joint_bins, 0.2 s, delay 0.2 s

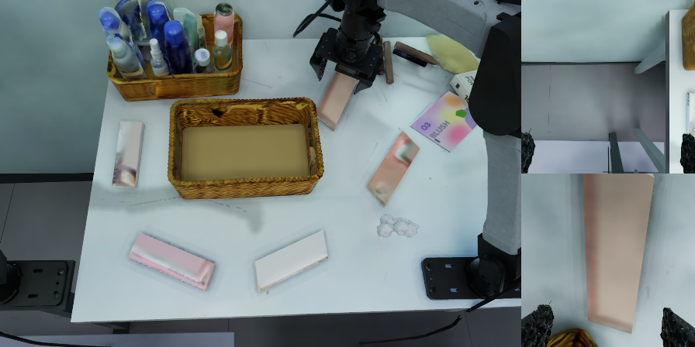R joints 31 126 108 -71 0 57, 368 -178 66, 0 0 -100, -44 -90 0, 72. L joints 12 76 98 -85 6 10, 269 442 306, 46 0 -89, 0 -100 0, 94. Camera -120 5 716, 41 -4 -91, -2 -100 3

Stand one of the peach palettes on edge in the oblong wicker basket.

128 128 128 128 128 128 197 128 128 128 128 128 128 255
